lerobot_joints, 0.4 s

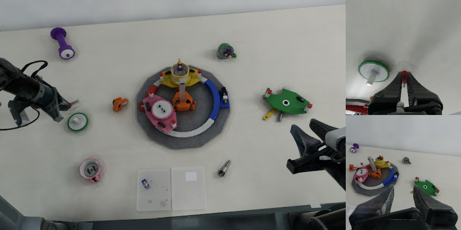R joints 12 17 -17 4 31 -3, 183 -256 223, 87 24 -42, 26 -97 -2, 37. L joints 21 118 -68 -24 45 -90, 373 343 33, 14 -24 -96, 85 53 -1, 11. Camera 2 0 695, 43 2 -90, -4 -100 -4
{"right_j1.pos": 12.4, "right_j2.pos": 17.4, "right_j3.pos": -17.0, "right_j4.pos": 3.5, "right_j5.pos": 31.3, "right_j6.pos": -3.4, "right_grip.pos": 37, "left_j1.pos": 21.2, "left_j2.pos": 118.5, "left_j3.pos": -67.9, "left_j4.pos": -24.3, "left_j5.pos": 44.5, "left_j6.pos": -89.8, "left_grip.pos": 11}

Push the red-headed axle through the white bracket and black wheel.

{"right_j1.pos": 12.4, "right_j2.pos": 17.4, "right_j3.pos": -17.0, "right_j4.pos": 3.5, "right_j5.pos": 31.3, "right_j6.pos": -3.4, "right_grip.pos": 36, "left_j1.pos": 12.5, "left_j2.pos": 111.3, "left_j3.pos": -67.7, "left_j4.pos": -25.5, "left_j5.pos": 49.2, "left_j6.pos": -92.2, "left_grip.pos": 0}
